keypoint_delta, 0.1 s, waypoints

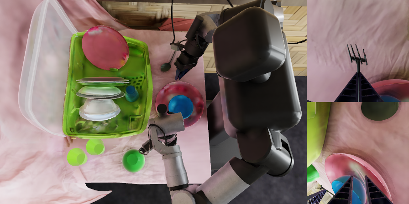R 114 1187 472, -40 83 -40, 72 55 42, 23. L 51 1204 195, 0 100 -1, -60 1 80, 4. Camera 1261, 0 96 28, 100 0 0

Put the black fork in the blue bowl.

R487497513493504512504506511 L502491514500501497497501506
